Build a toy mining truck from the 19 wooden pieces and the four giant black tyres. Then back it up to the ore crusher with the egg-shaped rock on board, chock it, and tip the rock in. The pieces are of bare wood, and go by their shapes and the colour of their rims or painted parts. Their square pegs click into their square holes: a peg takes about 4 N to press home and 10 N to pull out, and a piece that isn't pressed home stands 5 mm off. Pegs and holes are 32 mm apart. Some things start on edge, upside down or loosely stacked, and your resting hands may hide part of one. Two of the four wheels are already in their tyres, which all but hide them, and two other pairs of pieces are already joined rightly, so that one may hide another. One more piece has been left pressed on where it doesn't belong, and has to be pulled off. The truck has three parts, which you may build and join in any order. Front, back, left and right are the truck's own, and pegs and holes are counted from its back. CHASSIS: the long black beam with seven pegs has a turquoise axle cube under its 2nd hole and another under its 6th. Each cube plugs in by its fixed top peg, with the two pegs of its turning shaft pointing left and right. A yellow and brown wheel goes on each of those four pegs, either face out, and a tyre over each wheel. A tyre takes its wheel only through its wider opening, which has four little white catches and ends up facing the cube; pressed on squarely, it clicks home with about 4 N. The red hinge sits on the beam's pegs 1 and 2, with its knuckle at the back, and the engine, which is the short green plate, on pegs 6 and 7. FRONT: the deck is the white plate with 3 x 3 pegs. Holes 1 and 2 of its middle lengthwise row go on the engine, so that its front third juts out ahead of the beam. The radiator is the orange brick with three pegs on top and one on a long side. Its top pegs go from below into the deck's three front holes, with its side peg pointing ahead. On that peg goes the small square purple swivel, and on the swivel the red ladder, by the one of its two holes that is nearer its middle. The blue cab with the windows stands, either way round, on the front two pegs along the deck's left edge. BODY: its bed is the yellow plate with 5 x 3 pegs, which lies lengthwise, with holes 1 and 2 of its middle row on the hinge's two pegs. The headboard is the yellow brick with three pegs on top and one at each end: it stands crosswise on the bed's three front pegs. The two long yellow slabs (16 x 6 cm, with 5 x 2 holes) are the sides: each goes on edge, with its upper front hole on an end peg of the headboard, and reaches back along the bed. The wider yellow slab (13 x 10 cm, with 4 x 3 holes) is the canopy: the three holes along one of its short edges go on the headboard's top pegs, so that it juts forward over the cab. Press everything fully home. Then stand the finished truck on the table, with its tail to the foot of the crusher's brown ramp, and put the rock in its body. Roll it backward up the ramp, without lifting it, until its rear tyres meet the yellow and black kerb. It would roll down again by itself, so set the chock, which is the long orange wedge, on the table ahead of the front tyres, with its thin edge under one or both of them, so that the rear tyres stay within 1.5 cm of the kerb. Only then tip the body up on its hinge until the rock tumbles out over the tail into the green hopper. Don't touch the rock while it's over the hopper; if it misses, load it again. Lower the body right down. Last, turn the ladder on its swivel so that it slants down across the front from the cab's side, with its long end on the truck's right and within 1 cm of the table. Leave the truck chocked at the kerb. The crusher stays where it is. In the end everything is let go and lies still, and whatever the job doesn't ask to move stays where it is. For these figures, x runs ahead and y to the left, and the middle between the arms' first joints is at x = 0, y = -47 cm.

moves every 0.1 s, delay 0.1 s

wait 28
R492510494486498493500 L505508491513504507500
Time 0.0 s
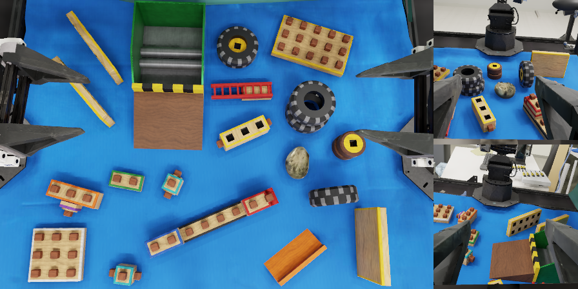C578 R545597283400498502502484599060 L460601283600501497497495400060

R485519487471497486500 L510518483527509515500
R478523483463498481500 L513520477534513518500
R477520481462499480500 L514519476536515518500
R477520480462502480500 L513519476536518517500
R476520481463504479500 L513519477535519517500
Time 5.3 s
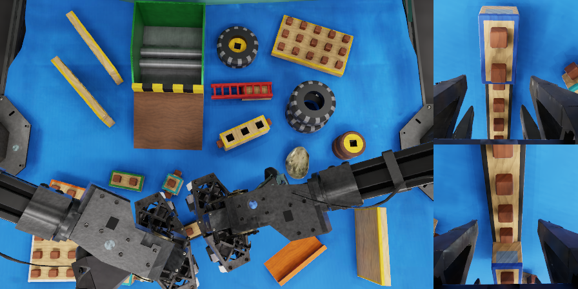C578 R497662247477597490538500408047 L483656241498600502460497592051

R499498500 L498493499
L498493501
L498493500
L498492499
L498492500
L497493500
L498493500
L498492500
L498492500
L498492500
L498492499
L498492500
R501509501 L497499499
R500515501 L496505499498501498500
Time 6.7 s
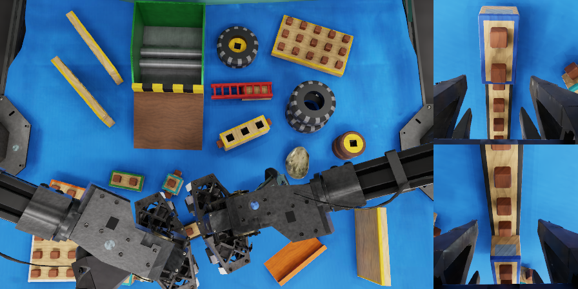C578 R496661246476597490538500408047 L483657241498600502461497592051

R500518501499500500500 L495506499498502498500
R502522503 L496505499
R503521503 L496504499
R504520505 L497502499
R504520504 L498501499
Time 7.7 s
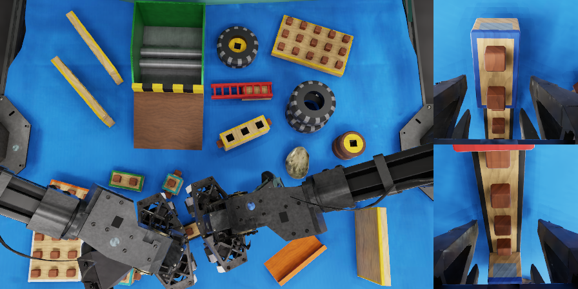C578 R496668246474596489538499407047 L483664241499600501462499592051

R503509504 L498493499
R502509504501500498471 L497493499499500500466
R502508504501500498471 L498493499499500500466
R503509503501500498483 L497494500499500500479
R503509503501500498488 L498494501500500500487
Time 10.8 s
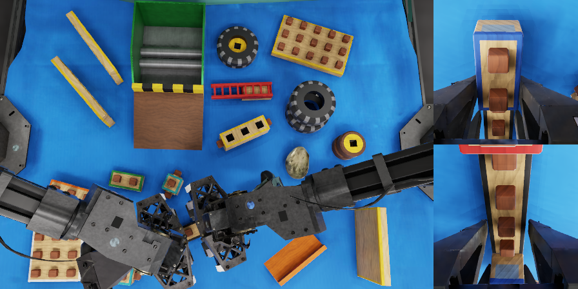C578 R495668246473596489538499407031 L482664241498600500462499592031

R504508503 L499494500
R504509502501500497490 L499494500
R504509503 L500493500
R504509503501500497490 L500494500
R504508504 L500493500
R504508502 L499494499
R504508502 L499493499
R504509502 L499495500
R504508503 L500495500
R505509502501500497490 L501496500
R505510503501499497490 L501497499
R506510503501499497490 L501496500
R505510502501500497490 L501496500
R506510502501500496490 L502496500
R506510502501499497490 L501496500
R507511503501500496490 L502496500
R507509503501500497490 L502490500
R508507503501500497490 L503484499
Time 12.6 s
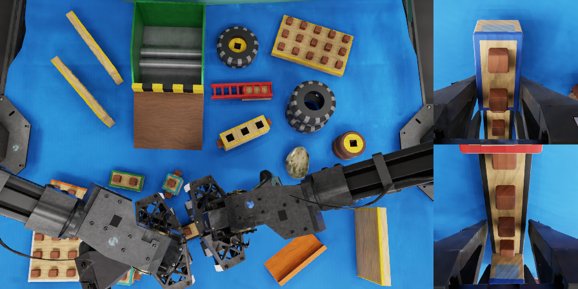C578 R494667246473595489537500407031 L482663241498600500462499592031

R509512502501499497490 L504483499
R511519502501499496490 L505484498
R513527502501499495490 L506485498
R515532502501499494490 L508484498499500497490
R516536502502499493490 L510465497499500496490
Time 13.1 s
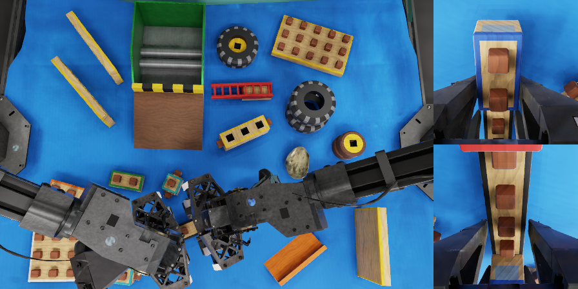C578 R493666247469594488537500407031 L480661242495600501462497592031

R518539503502500492490 L511447496499500495490
R517535502502499493490 L511448496499500495490
R515530502502499493490 L508467497500500497490
R514519501502499493490 L507483498
R511508501502499493490 L508490499499499497490
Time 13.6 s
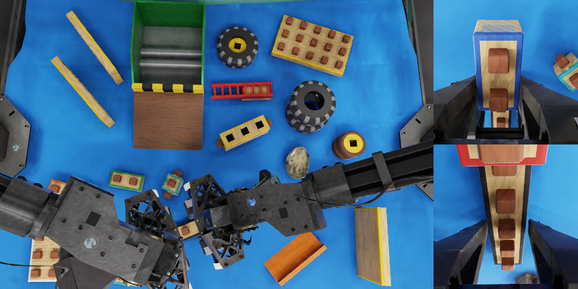C578 R494668247469594488537500407031 L481646241496600501462498593031

R511504502502499493490 L507504497499499497490
R509500501502499494490 L507514498499499497490
R506501499501499496490 L506514498
R503502499 L504510499
L503509500
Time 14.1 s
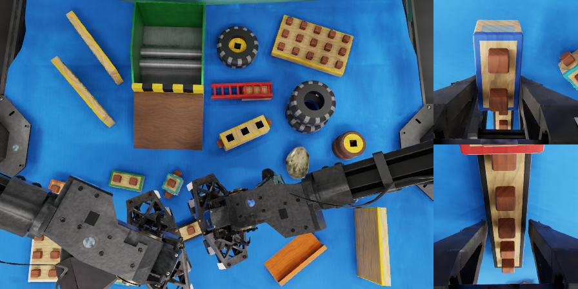C578 R496668247475596489538499407031 L482647241499600499462500593031

R502502500 L503508500
R501502500 L502508500
L502507500
L503507500
R502503500 L503507499
R501502500 L503506500
L503507501
L503507500
L503507499
R501502501 L503507500
R501502499 L503507500
L503508500
R501502499 L503507499
L503507500
R501502499 L503507499
R501503500 L502506500
L503505501
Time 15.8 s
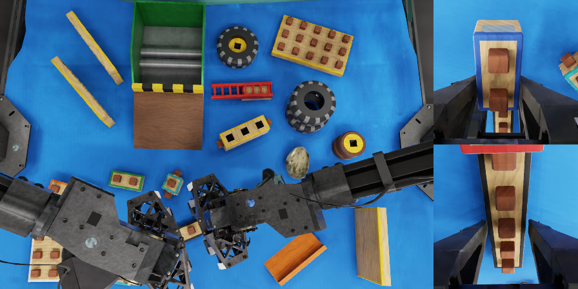C578 R497668247476596489538499407031 L482648241499600500462500593031

L503504501
R502504499 L503505500
R500502500 L502505500
R500502500 L502505500
L502505500
L503505500
L502505501
L502505500
L502503500
L501503501
R501502499 L501502500
L501502501
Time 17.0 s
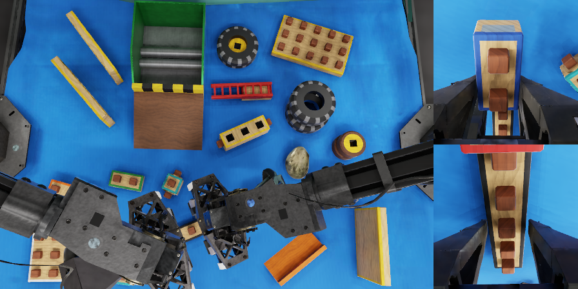C578 R497668247476596489538499407031 L483649241498600500462500592031

R500502500
R501502499 L502500501
hold
hold
hold
R501503500
R500502499
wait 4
R500501500500500500516 L478500493500505499490
R500500500500500500516 L455501486501509499490
R501483501500501500511 L440499481500513498490
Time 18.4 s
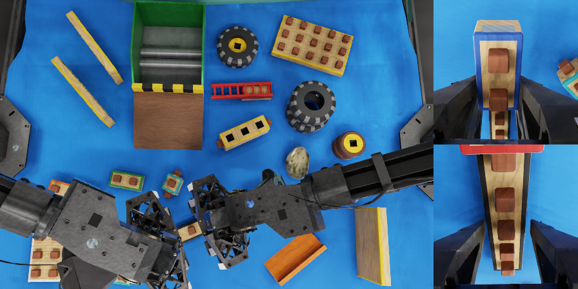C578 R497669246477597489538499408044 L477651240498600501465498594031

R500462501 L436497478499514498490
R510447507502493500500 L436498482499513498490
R521436509504484500500 L437500483500512498490
R534440514507478499500 L436501483500512499490
R544445518508474497500 L436501484500513499490
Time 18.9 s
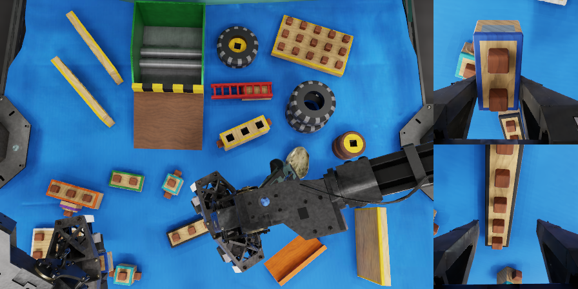C578 R504652248481598491554502416045 L449651230501600501485499599031

R548449519508472495500 L440505485500512499490
R551451519508472494500 L445510487500512499490
R552452520507472494500 L465519493500507500490
R551452520506472494500 L483525498500503500490
R551454520506472493500 L497519502
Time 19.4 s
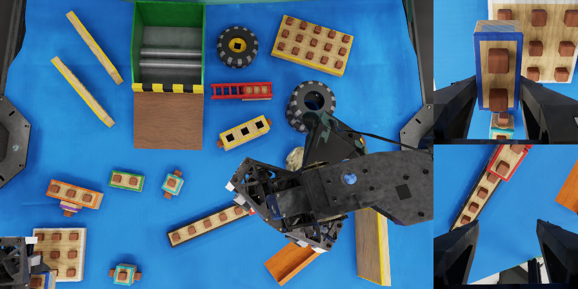C578 R525631254493600496587504451045 L429655225502600500499500600031

R552455520505471492500 L498512502
R534471515503482495500 L498506502
R517488508502494497500 L498504502
R506498505 L498504503
R503500504 L498504503
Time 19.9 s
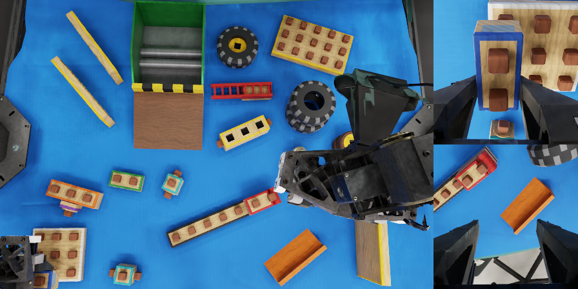C578 R537620258500600499597499475045 L429657225503600500499500600031

R502500504 L499504502
R502500503 L498504502
R502500504 L498505503
R502500503 L499503502
R502500504 L498503502
R502500503 L498503502
R502501504 L499503502
R502500503 L499503502
R502500504 L499503501
R502500504 L498503502
R502501504 L499503502
R503500504 L498503501
R502501504 L498503501
R502500504 L499503502
R502500504 L499502502
R502500504 L499502502
R502500504
R502501504 L499502501
R502500504 L499501501
R502500503 L499501501
R502500503
R501499503
R502500503 L499502501
R501500504
R502500504
R502500503
R502500503
R502499504
R502500504 L499505501501500501490
R501500504 L498508501502500502490
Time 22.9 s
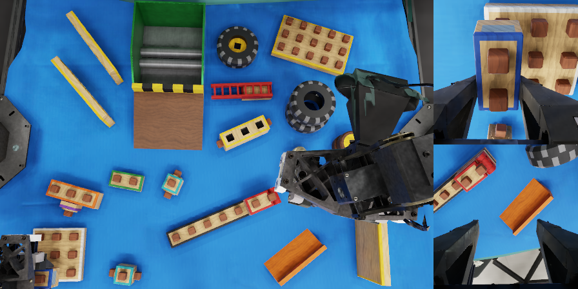C578 R537620258500600499597499475045 L429659226502600501499499600031

R502500504 L497511502503500503490
R501500503 L498510501503500502490
R502501504 L498508502503500502490
R501500504 L499509502503500502490
R502500503 L499505502
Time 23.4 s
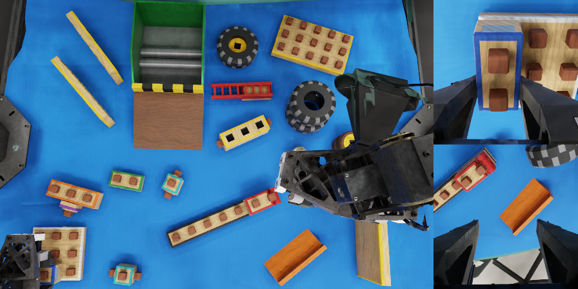C578 R537620258500600499597499475045 L428663227498600505499494600031

R501499504 L499502499
R502500503 L499502500
R502500504 L499502500
R502500503 L500511500500500499490
R502500503 L500520500499500497490
R502501503 L500516499498501497490
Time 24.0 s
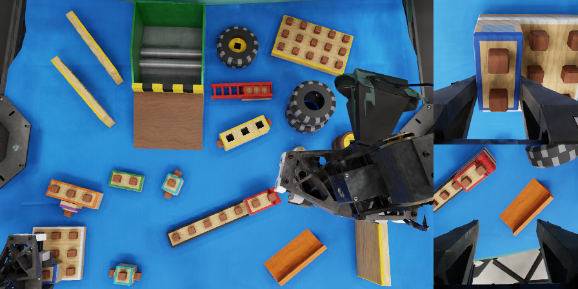C578 R537620258500600499597499475045 L428664227499600506499494600031

R501500504 L500500500500500500490
R502500504 L500500500
R502501504
R502500504
R501500504 L499501500
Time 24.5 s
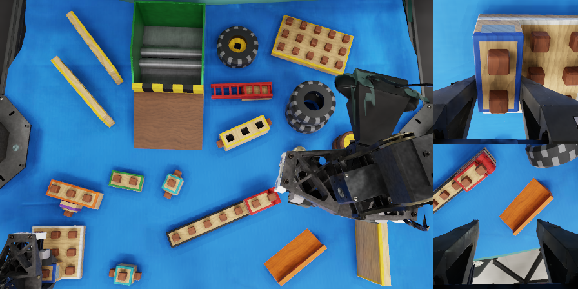C578 R537620258500600499597499475045 L428665227500600505499495600031

R501500503 L499501500500500501517
R502500503 L499501500501500501517
R502500503 L499500500500500500512
R502500504
R502500504
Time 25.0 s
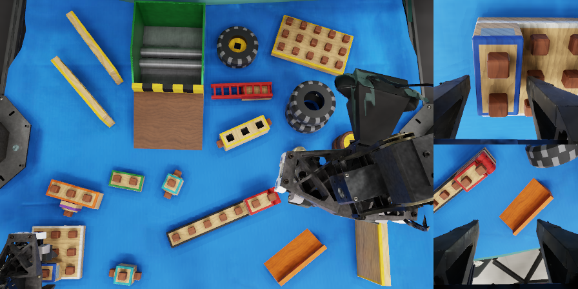C578 R537620258500600499597499475045 L427665227498600506498494600046

R502500504
R502500503 L501481499
R502500504 L501465500
R502500503 L504456501499494499500
R502500504 L508456502498488499500
R502500504 L513470508498475498500
R502500504 L518483515498463497500
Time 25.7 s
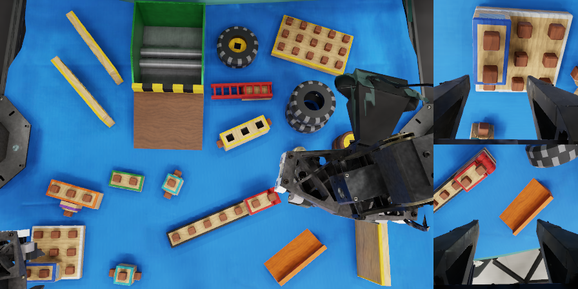C578 R537620258500600499597499475045 L428652230497600508484492598046

R502500503 L520492517497459497500
R502501504 L520495519497458498500
R502500503 L518497521498458498500
R502500504 L517497522498458498500
R502500504 L517497522498459498500
